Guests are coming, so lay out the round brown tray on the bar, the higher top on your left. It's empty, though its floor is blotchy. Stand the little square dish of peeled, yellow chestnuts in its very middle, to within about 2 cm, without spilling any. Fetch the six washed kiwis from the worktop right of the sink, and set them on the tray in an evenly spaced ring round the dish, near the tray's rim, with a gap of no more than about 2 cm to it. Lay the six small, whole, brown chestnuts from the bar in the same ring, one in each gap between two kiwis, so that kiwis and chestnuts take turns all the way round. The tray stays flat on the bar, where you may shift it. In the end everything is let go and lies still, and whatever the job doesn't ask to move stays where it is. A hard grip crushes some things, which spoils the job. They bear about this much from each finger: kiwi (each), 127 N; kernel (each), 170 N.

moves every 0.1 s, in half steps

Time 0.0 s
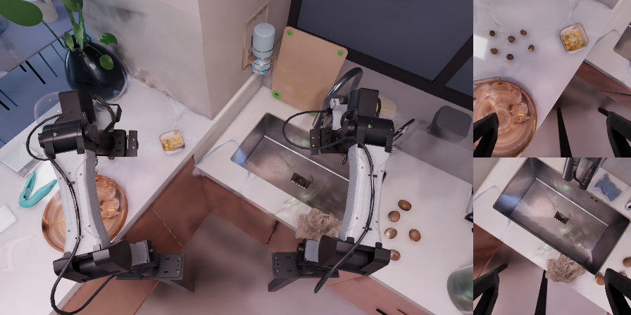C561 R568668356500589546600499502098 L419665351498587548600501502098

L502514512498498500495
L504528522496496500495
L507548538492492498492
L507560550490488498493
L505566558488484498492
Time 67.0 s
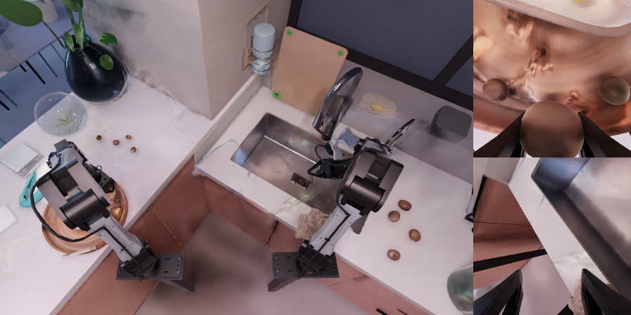C561 R574732364434572520575562524055 L384737349508599509416501554044

R561538421482486484500 L496526508502496504490
R559536419482486484500 L498518506
R554536415484486484500 L500512502
R552536413484488486500 L502510500
R550534409484488486500 L502508500
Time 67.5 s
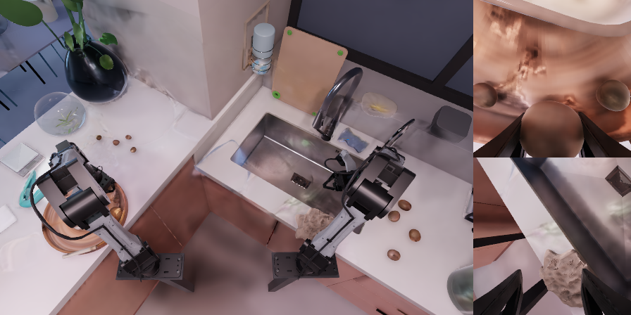C561 R587736354445582514582550528055 L383739350507599510416500554044

R548532411486488484500 L502508498
R548530415488486484500 L504508498498498502516
R550526417490486482500 L504506496498498500516
R553526419492486482500 L502492496500500500515
R553528419492488482500 L498480496
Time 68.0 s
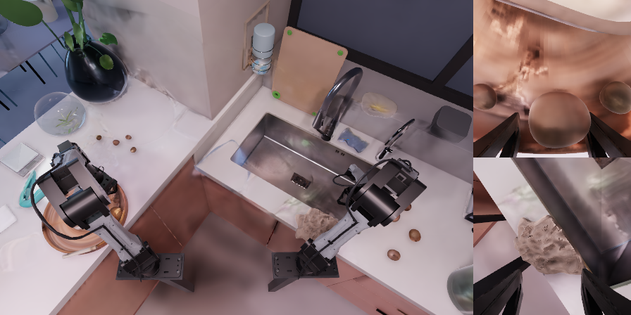C561 R601742340459591508587536533055 L383739350506599510415500553059

R551528421492488484505 L498464494
R551528421492488484505 L496446492
R551528421494488486500 L496418500500504502500
R549528421494488486500 L496396508502508504500
R549528423494488486500 L507396528500520508500
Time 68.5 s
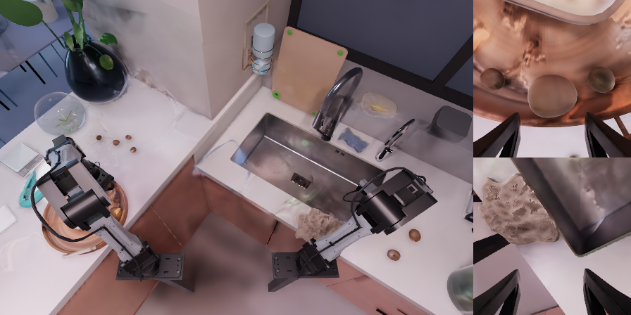C561 R614746329472596505590524537059 L383733350506599509415500553059

R547530425494488486500 L519410542496532510500
R549530427494488486500 L533438555492544510500
R549532429494488488500 L537460561488550510500
R549534431494488490500 L533486561484552510494
R547540431494488492500 L529498559484554510494
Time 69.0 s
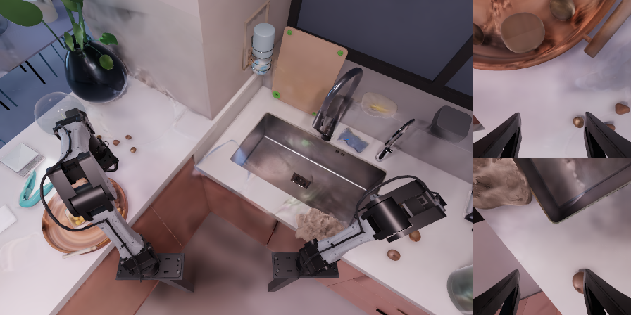C561 R628748317487599503590510543059 L388722364500600507430495572057

R547546433494490494500 L525498562486556512494
R547552437494490494500 L523496564486556514500
R551554441496490494500 L521498568488556516500
R553550447498492494500 L521500564488554516500
R535542461498494498500 L513500538490542512500
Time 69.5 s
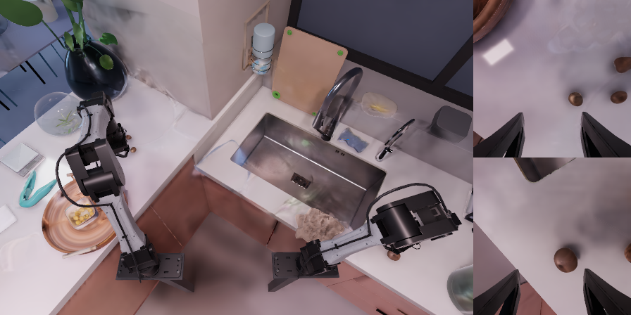C561 R641754306498600501588501548059 L394724380494600502458495591052

R527542469498496502500 L509500530490534510500
R518540474498496504500 L504500526490530508500
R516544474498498506500 L505500534492528508500
R509542472498500508500 L507502530492526506500
R500536478498500510500 L506498514494520504500
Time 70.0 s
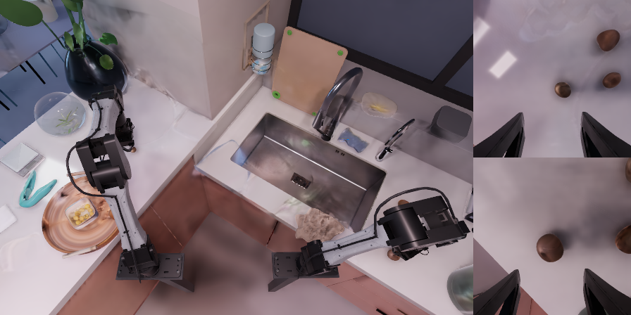C561 R650757302505600501586496551059 L397726389489599500475497597052

R494534482498502510500 L502496510494516504500
R490534482498502512500 L498494508496514504500
R490536482498504514500 L498498514496512504500
R492538480498504514500 L502500514496512504500
R490538480498506514500 L502502512496512504500
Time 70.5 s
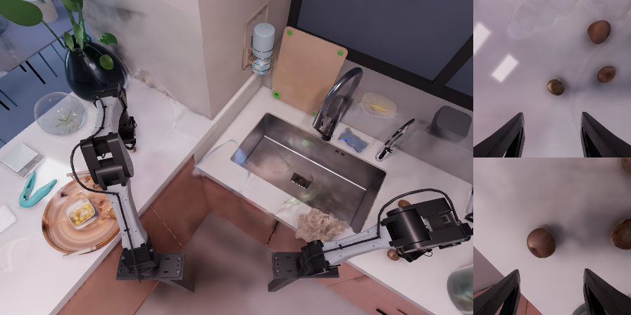C561 R653758301506600501585495552059 L398727392488599499480498598052

R488538480498506514500 L502500512496514504500
R482536482498504516500 L500496508496512504500
R478532486498504516500 L498494506498508502500
R474530486498504516500 L496492500498506502500
R472530487498504516500 L496492498498506502500
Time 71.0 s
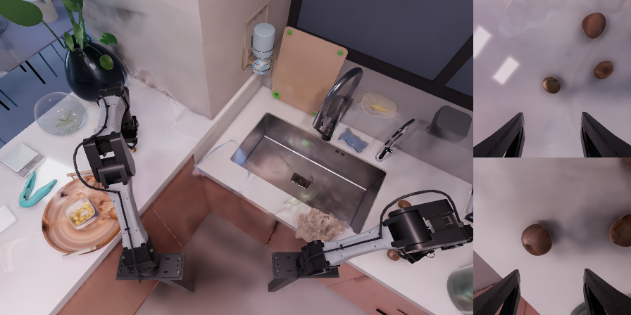C561 R655759300506600501585494552059 L399728393487599499483499599052

R470530487498506516500 L496492498498506502500
R470530487498506516500 L496492498498506502500
R472526489498506514500 L496492500
R478516492498504510500 L496494500
R486508496500502506500
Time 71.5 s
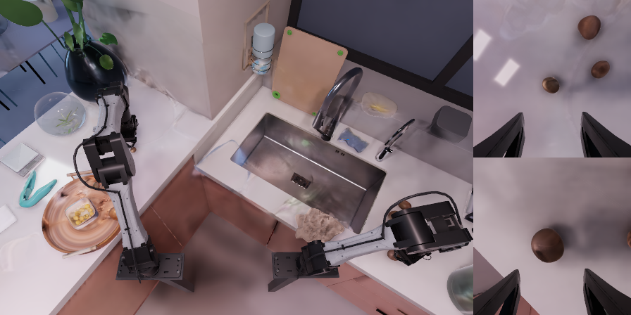C561 R652763299501600500586499551059 L398727393486599499486499599052

R490502498
R492502500
R494502500
R496502500
R496502500
R496502502
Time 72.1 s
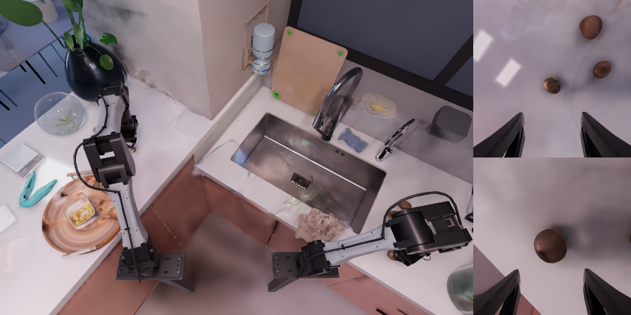C561 R652763298500600500586500551059 L398727393486599498486500599052

R496502502
hold
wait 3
R502514502 L498516500
R502528502 L496530500
R502544502 L494548500
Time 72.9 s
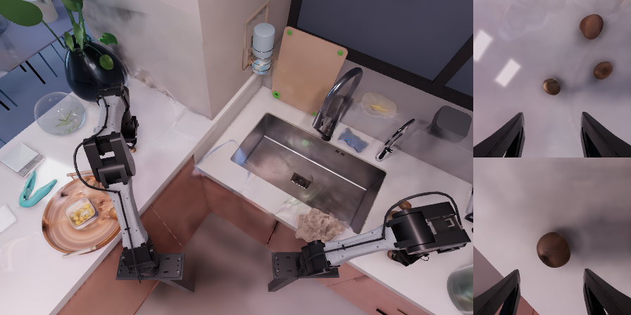C561 R650765298498600500586502551059 L398729393486599498486500599052

R504550502 L494556500
R508538502 L494548504
R514530504 L492542504
R516524504500500494500 L490536504
R514524504500500494500 L490532502
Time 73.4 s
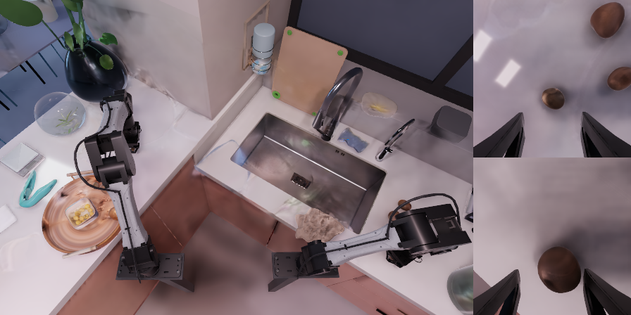C561 R649773298497600499586503551059 L398736393486599498486500599052

R512518502 L490524502
R514514504 L492524500
R514514504 L494524498
R512516502 L494526496
R510518502 L492526496
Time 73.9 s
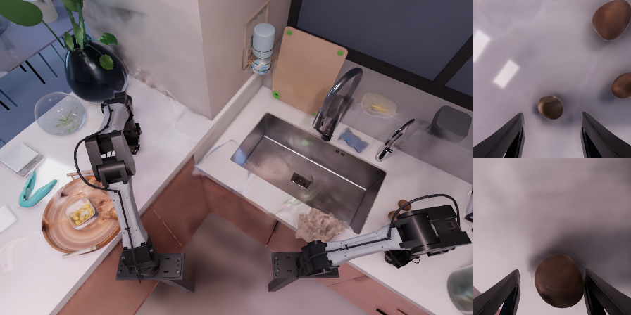C561 R650775298497600500586502550059 L398739393486599499486499599052

R510516502 L492526496
R512512502 L494522496
R510508502 L494516496
R510504502500500496495 L496512496500500500495
R510502502500500496495 L496510496500500500495
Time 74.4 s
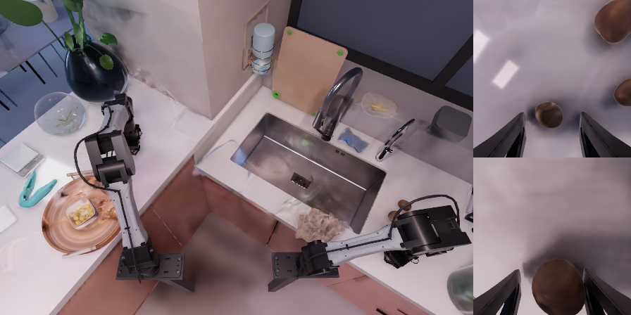C561 R650777298498600500586502550057 L397741393486599499486499599049

R508502502500500496492 L496510494498500500492
R508502502500500496492 L496508496500500500492
R508502502500500496492 L496506496500500500492
R504502502500500498492 L498506496500500500492
R502502500500500500492 L498500500500500500492
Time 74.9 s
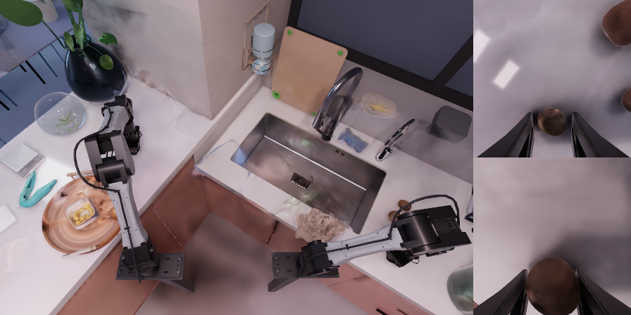C561 R651777299500600500586500550043 L397743393486599499486499599034

R500500500500500500492 L500498500500500500492
R498500500500498502492 L500498498500500500492
R498500500500498502495 L500498498500500500492
R498500500500498502495 L500498498500500500492
R498500500500500500506 L500498498498500500492
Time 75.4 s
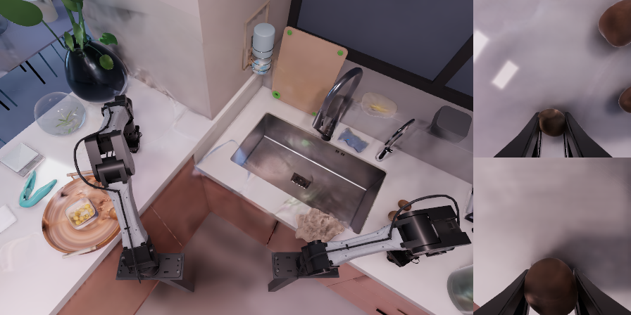C561 R651777299500600500586500550040 L397743393486599499486499599022

L502498496498500500492
L502498496498500500495
L500498496498500498495
L500498498498500498506
hold
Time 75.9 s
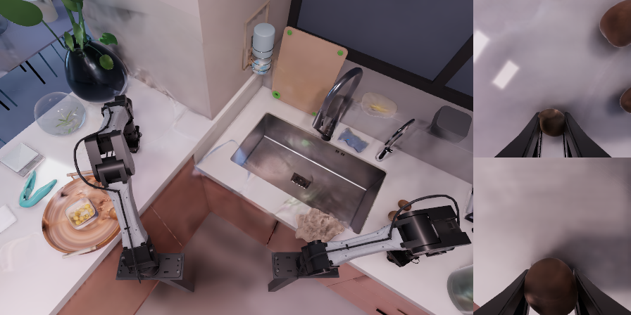C561 R651777299500600500586500550040 L397743392486599498486500599021

hold
hold
L500498506
L500498510
L500500508
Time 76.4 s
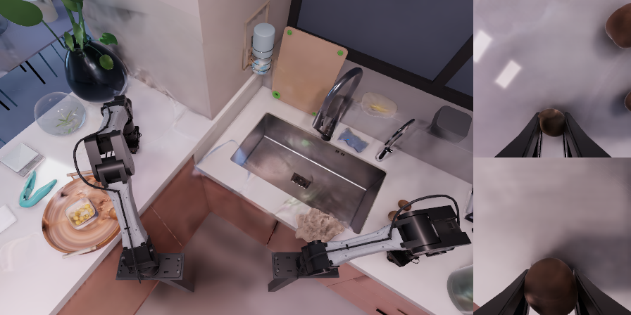C561 R651777299500600500586500550040 L397742392486599497486501599021

L500500506
L502502504
L502502504
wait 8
R498490500 L502486500
R496478500 L504474500
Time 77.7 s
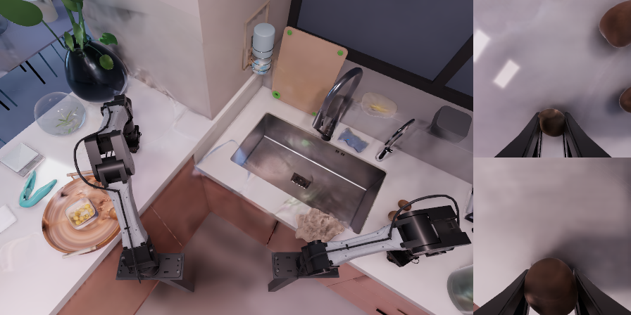C561 R651777299500600500586500550040 L397742393486599499486499599021

R494462498 L506452498
R494448498 L510436494
R494416504500500502500 L497412472498508502500
R502390512500502498500 L485394452498516502500
R494386520500504500500 L469398433498522504500
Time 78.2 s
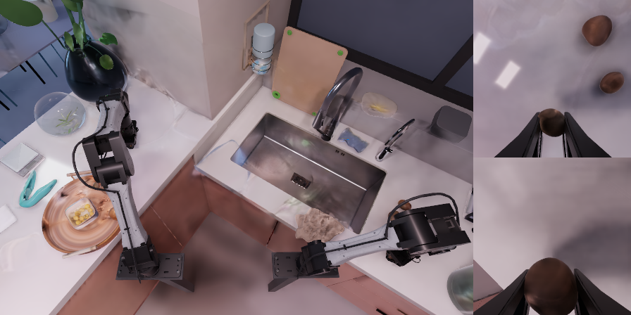C561 R647771298496600499587504550040 L396734393486599499489499599021

R483398528500504504500 L453406421500524504500
R475418530500504508500 L449430421498524504500
R467432537500506510500 L447456421498528504500
R465434541502508510500 L449472425498532506500
R467436543502508508500 L451476431500532506500
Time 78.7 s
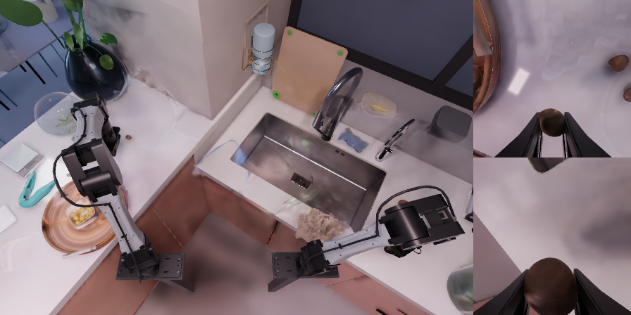C561 R640758304489599498587511548040 L385724377486599499503501600021

R463440547502510508500 L443470439506532508500
R457444549502510510500 L439470443508534508500
R455450547502510510500 L443474443508534508500
R451452549504512512500 L441476443508536508500
R451454551504512512500 L443478443508538508500
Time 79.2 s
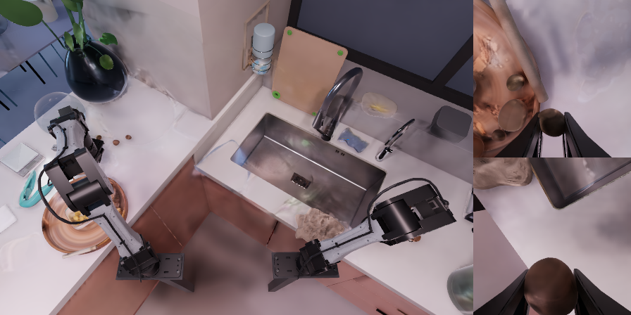C561 R630752312481598499588518545040 L373723364485599502519501598021

R453458551504512512500 L445478447508536508500
R451458553502512512500 L445478445508536508500
R449460553502512514500 L445480445508536510500
R451460551502512512500 L447482447508536508500
R449458553504514514500 L445488449508534510500
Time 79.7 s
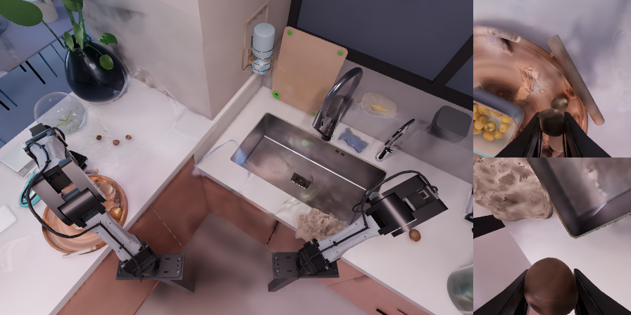C561 R620750321471596499587527541040 L361723351485599506535500594021

R447458553504514514500 L443494451508534510500
R449458553504514514500 L447498453506532510500
R447458555504514516500 L445510459506530508500
R443458557504514518500 L445522465508528510500
R449458553504514518500 L453532473506524508500
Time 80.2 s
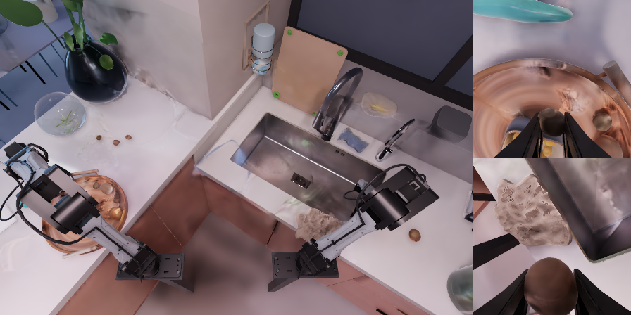C561 R609747329461592500586536536040 L350726340483598509548500588021

R451458555504514516500 L468552489504518506500
R453456555504516516500 L476566506504514504500
R451456559506514516500 L486566514504510502500
R451456561506514518500 L488558514504506502500
R451456563506516518500 L488540514506504504500
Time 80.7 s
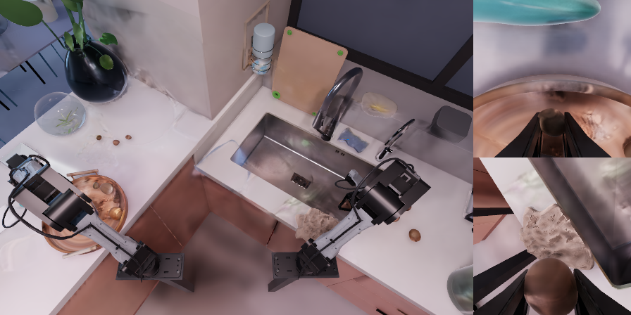C561 R599744337451587502583546531040 L346738339484598510553500585021

R453454563506516518500 L490530512506502506500
R451456563506516520500 L494520508504502504500
R451456563506516520500 L498512506
R449458565506516520500 L500506504
R449460565504514522500 L502504504
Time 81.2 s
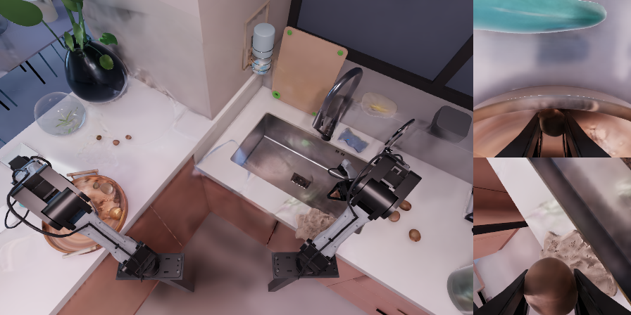C561 R588740346442581506580555526040 L345740340483598511553500585021

R449460565504514522500 L502504504
R449462565504516524500 L502504502
R445464561504516524500 L504504502502502500514
R443466559502516526500 L504502500502502500512
R441464559504516526500 L504488500502500500507
